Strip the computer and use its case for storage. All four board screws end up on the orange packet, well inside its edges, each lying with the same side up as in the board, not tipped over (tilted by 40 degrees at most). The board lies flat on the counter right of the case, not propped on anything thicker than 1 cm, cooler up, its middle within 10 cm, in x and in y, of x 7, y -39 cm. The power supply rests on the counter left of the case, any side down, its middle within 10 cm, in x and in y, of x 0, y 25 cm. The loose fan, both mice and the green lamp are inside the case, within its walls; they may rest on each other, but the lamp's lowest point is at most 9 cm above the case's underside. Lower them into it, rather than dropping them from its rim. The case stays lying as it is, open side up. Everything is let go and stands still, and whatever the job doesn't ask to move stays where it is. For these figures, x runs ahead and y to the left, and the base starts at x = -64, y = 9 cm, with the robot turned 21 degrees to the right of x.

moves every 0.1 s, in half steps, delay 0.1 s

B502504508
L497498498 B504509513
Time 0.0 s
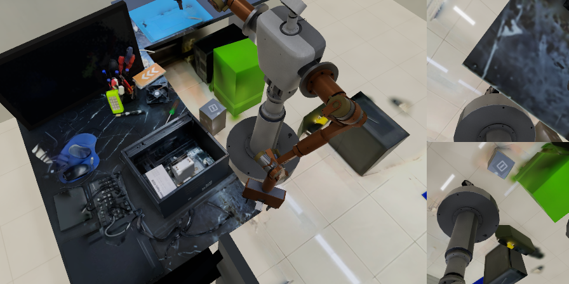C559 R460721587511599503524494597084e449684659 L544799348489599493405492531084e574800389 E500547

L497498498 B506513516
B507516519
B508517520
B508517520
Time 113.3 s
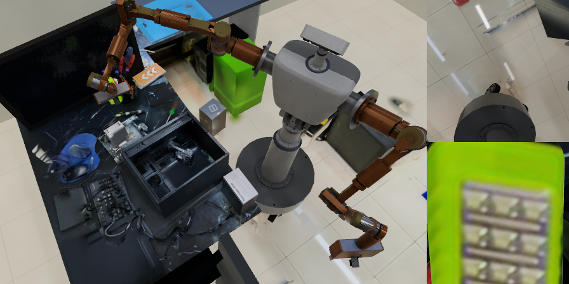C559 R375771480469578554414502449065e407690520 L624799295493599489401492493084e636800344 E500547

R548406441498478501490
R560424427498486501490
R566442418498494501490e496484425
R571464409e496486405
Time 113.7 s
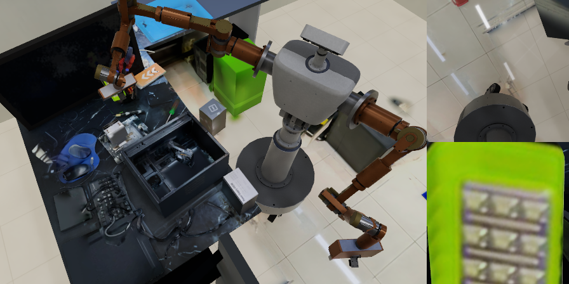C559 R387752467462578549421501439065e408687514 L623799295493599489401492494084e635800344 E500547

R575478401
R578490401
R578496401
R576498402
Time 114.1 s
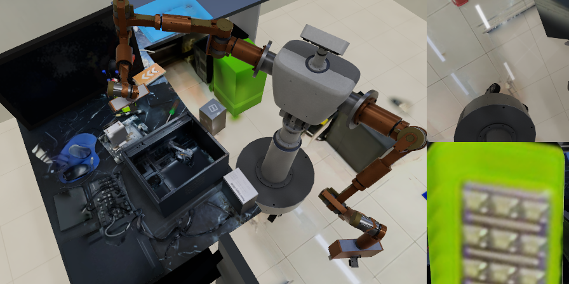C559 R403748447462579549421500438065e408687492 L623799295493599489401492494084e635800344 E500547

R576498402
R578498401
R579498403e544496386
R579498403e551494389
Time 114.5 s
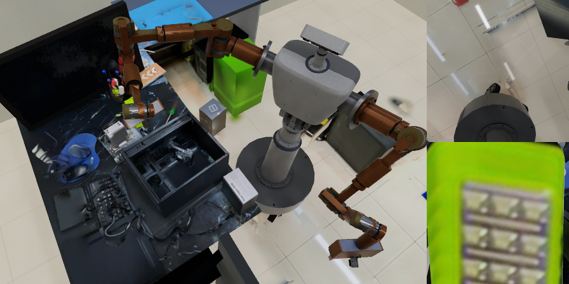C559 R420747426462579549422500438065e414689467 L623799295493599489401492494084e635800344 E500547

R576496402
R574516406
R571532414
R545564446
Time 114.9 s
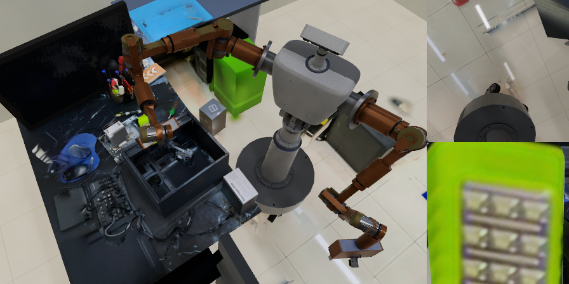C559 R436749406462579548422500438065e425691446 L623799295493599489401492494084e636800344 E500547

R521594474
R507606492
R503606500e503542490
R500606503e503540490
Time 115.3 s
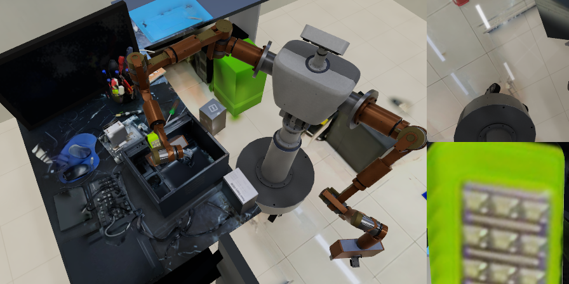C559 R441769399462579548422500437065e429701437 L624799295493599489401492493084e636800344 E500547

R500606503
R501602502
R500600503
R501580502
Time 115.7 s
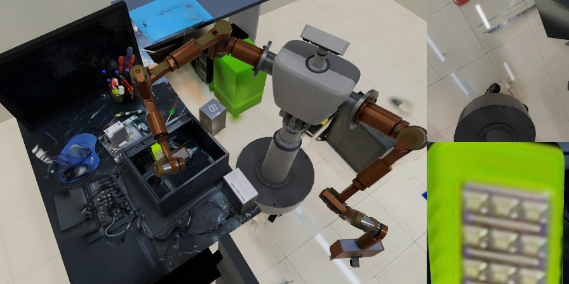C559 R441791399462579548422500437065e430711436 L624799295493599489401492493084e636800344 E500547

R500560500
R498544501
R501534502
R501530502e507508492
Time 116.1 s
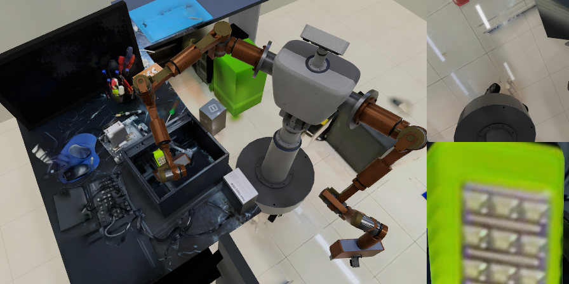C559 R441803399462579548422501437065e432718435 L624799295493599489401492493084e636800344 E500547

R500528500e507506492
R500514500
R501504502
hold
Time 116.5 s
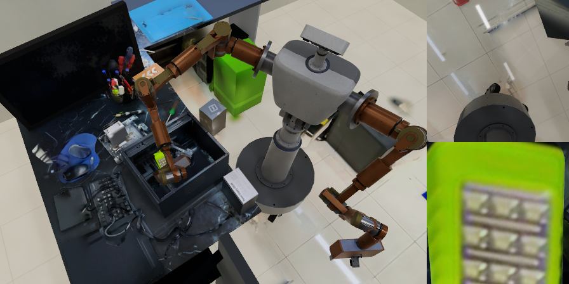C559 R441807399462579549422500438065e433719434 L624799295493599489401492493084e636800344 E500547

hold
R500500500500500500515
R500500500500500500515
hold
hold
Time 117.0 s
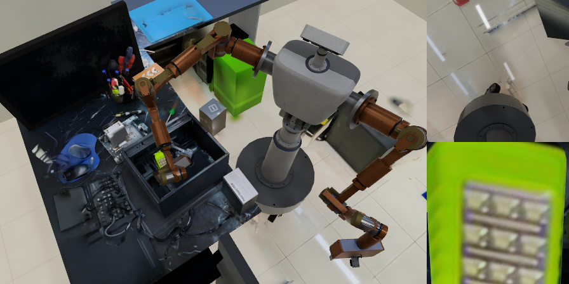C559 R441807399462579548422500438079e433719434 L624799295493599489401492493084e636800344 E500547

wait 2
R504490492
R511478484
R517458480
R519446476
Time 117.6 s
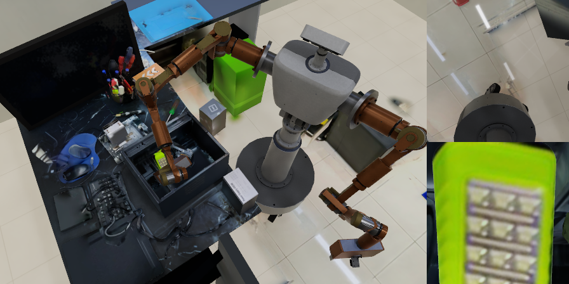C559 R442804398462578549422500438079e434718432 L624799295493599489401492493084e636800344 E500547

R512426483
R505408494
R497392500
R492384503
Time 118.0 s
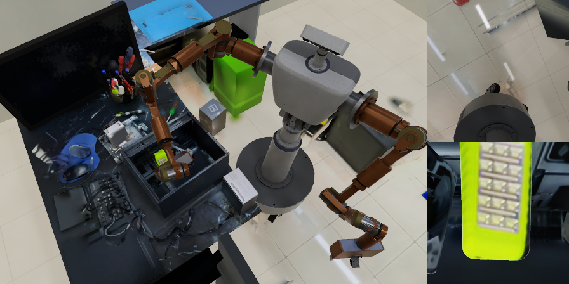C559 R444787395462578549422501438079e434709432 L624799295493599489401492493084e636800344 E500547

R482398509482510496505
R472418513466520491505e438424584
R460436520456526488500e424434616
R452448526449528485500
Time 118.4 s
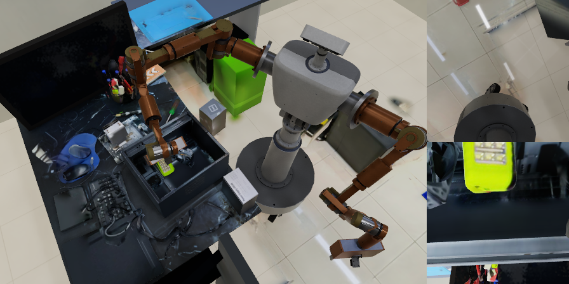C559 R440767397470588537416494446084e425695444 L625799295493599489401492493084e636800344 E500547

R456458525456524488500
R460466523463522490500
R472476516472516493500
R480484513482510496500
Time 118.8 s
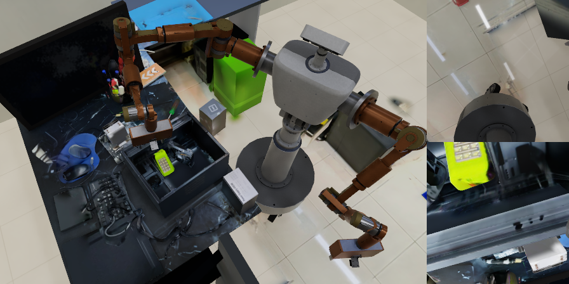C559 R432759402482598512407487464084e413688469 L624799295493599489401492493084e636800344 E500547

R491494504492504499500
R497498502
hold
hold
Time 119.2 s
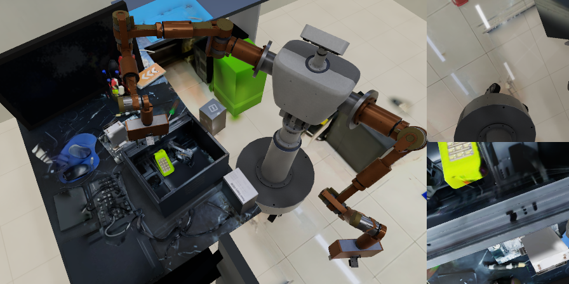C559 R430757404483598507406486468084e411687476 L623799295493599489401492494084e635800344 E500547

hold
B504497500
B508495500
B512492500
B515490500
B516489500
B516489500
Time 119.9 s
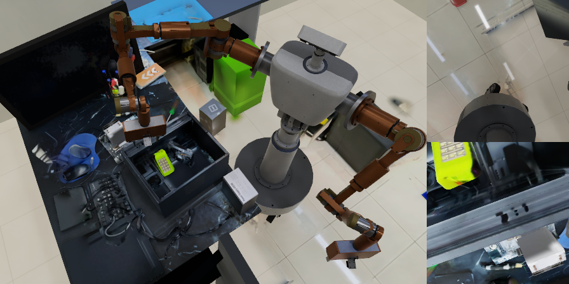C559 R427757402483598507406486468084e408687475 L620799294493599489401492494084e632800343 E500547

B516489500
B516490500
B516490500
B515490500
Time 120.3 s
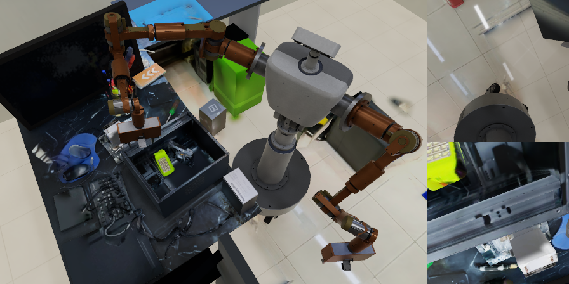C559 R422757400483598507406486468084e403687473 L615799292493599489401492494084e627800341 E500547

B515489500
B515489500
B516489500
B516489500
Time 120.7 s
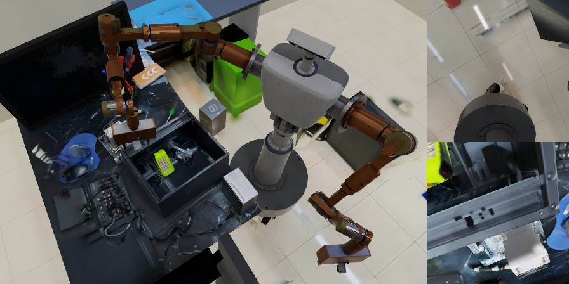C559 R417757399483598507406486468084e398687471 L611799290493599489401492494084e623800339 E500547

B516489500
B516489500
B516490500
B516490500
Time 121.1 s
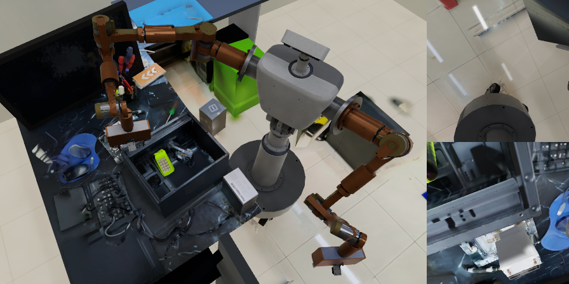C559 R412757397483598507406486468084e393687470 L606799288493599489401492494084e618800337 E500547

B515490500
B515489500
B515489500
B516489500
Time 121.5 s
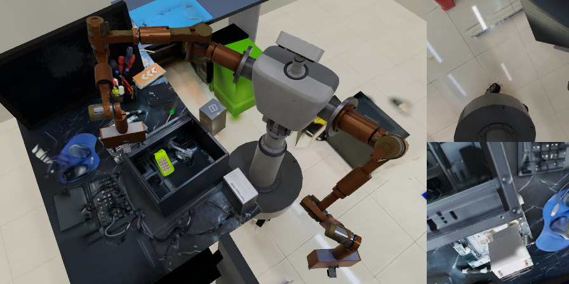C559 R408757395483598507406486468084e389687468 L601799286493599489401492494084e613800336 E500547

B516489500
B516489500
B516490500
B515490500
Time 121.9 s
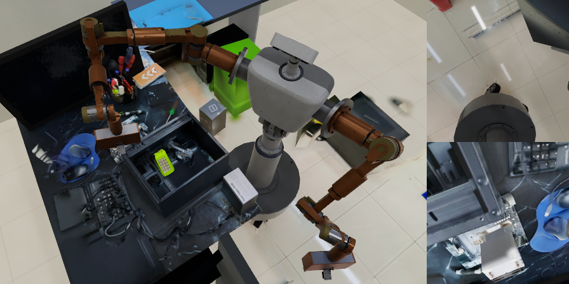C559 R403757393483598507406486468084e384687466 L596799285493599489401492494084e608800334 E500547

B511492500
B507495500
hold
hold
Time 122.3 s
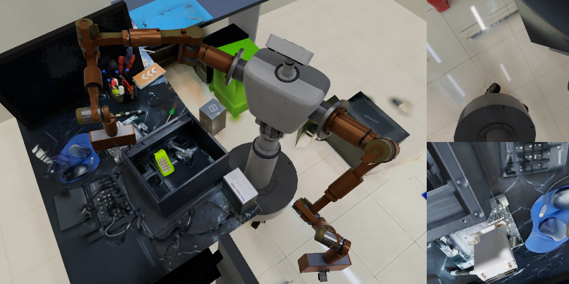C559 R399757392483598507406486468084e380687465 L593799283493599489401492494084e605800333 E500547

hold
hold
R493502500499508498500
R487504502498516497500
R478504507496528498500
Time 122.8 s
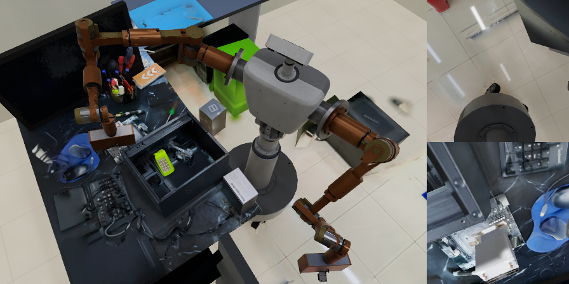C559 R399757392484598507405487472084e380687465 L593799283493599489401492494084e605800332 E500547

R470506510494540499500
R460508513492550499500
R451508515489556498500
R449508516489560498500
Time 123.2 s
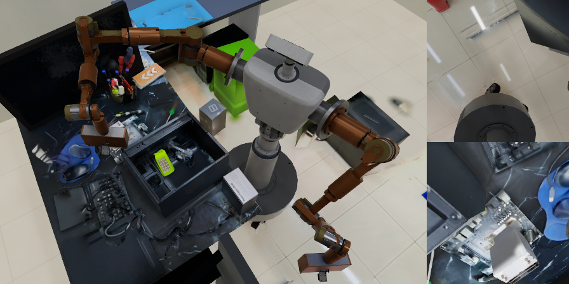C559 R391758394487599506401487506084e379688470 L593799283493599489401492494084e605800332 E500547

R449508516490562497500
R446510515489562496500
R446512515488562497500
R448514514489562498500
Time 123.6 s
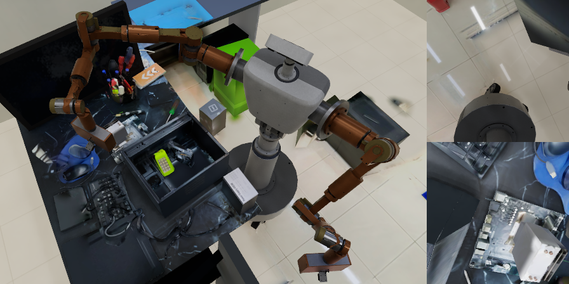C559 R380760397492600502415492552084e377689478 L593799283493599489401492494084e605800332 E500547

R447516513490560497500
R444520509490560497500
R445524507489560498500e498496521
R429536506494532499500e499502508
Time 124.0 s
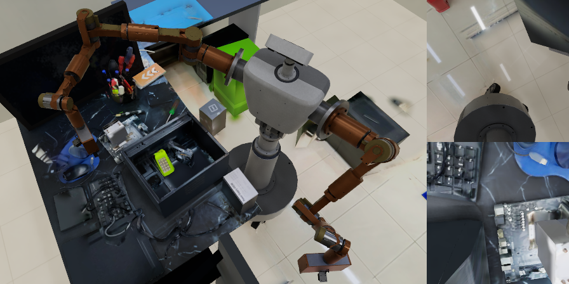C559 R368764399493600497449499586084e376690484 L593799283493599489401492494084e605800332 E500547

R414544505
R412552499
R415556497
R416558496
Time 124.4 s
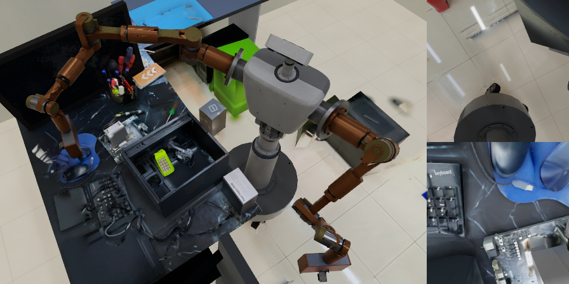C559 R350773399493600496456501590084e376693483 L593799283493599489401492494084e605800332 E500547

R415560494
R427556493
R437550493
R454538495
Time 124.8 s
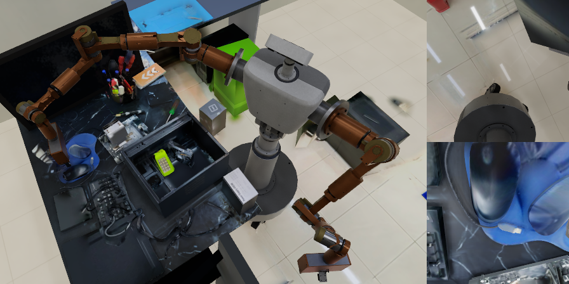C559 R332785398493600496456500590084e376700475 L593799283493599489401492494084e605800332 E500547

R469526496
R483512498
R497504500
hold
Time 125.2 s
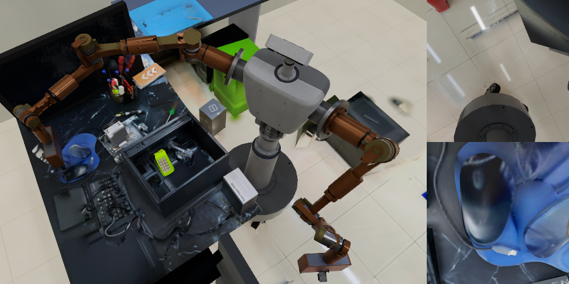C559 R327790397494600496457500590084e376704470 L593799283493599489401492494084e605800332 E500547

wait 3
R504514499
R507530500500502500500
R514552499500504500500
R520570497500506500500
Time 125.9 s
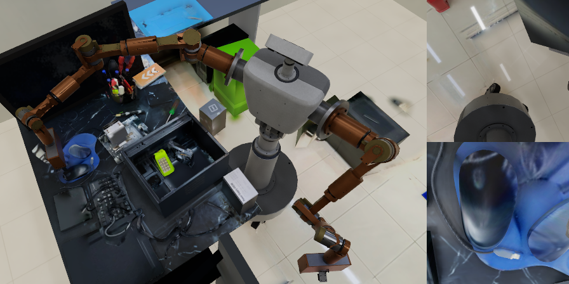C559 R328794397493600496457501590084e376706470 L593799283493599489401492494084e605800332 E500547

R519572498
R516568501500504500500
R510558503
R506550501
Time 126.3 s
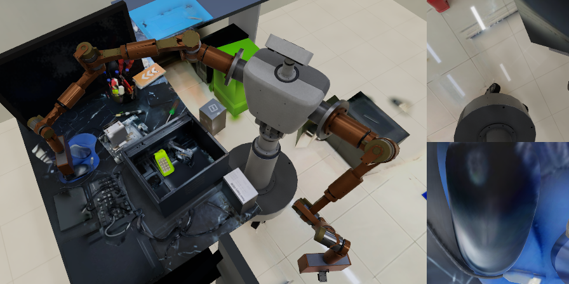C559 R331809396493600496461501592084e376712469 L593799283493599489401492494084e605800332 E500547

R503544500
R502538499
R502520499500500500495
R500504500500500500495
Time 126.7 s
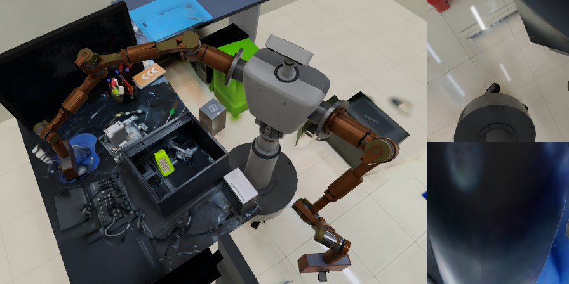C559 R332817396493600497461500592083e377716468 L593799283493599489401492494084e605800332 E500547

R500500500500500500490
R502500499500500500490
R500500500500500500490
R500500500500500500490
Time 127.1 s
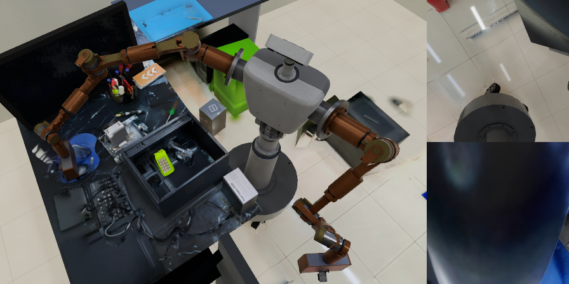C559 R332818396493600497461500592071e377717467 L593799283493599489401492494084e605800332 E500547

R500500500500500500490
R500500500500500500495
R502500499500500500495
R500500500500500500495
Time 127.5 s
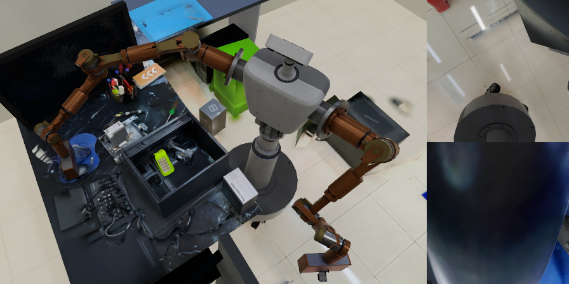C559 R332818396493600497461500592070e377717468 L593799283493599489401492494084e605800332 E500547

R500500500500500500505
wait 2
R500484500
R500468500
R508448501
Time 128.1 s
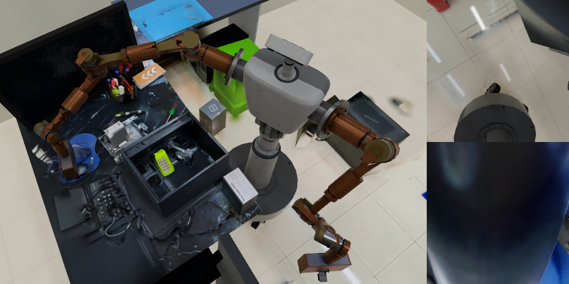C559 R332816396493600497461500592070e376715469 L593799283493599489401492494084e605800332 E500547

R518432504
R535416506
R550404510
R552396513
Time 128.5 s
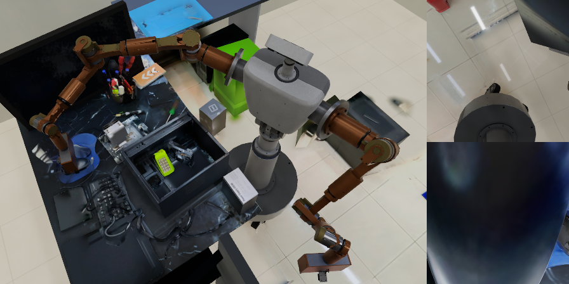C559 R338800397493600497461500592070e375706475 L593799283493599489401492494084e605800332 E500547

R555392513
R566398511
R575402506
R574422499500480500500
